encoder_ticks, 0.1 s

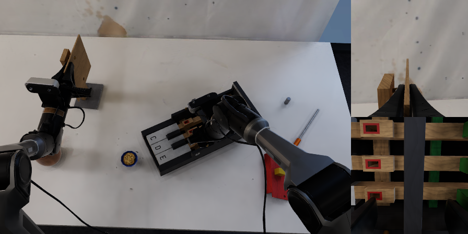R joints 26 108 -75 0 52 3, 340 -86 96, 16 8 -98, 46 -89 0, 69. L joints 7 106 -41 15 -67 -10, 476 320 226, 99 -8 7, -8 -100 -1, 4. Camera -7 6 875, 46 2 -89, 3 -100 0
2346,3275,1190,2052,2636,2081,69,2130,3254,1579,2223,1284,1935,4

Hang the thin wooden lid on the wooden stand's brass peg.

2346,3275,1190,2052,2636,2081,70,2136,3264,1575,2225,1282,1931,0
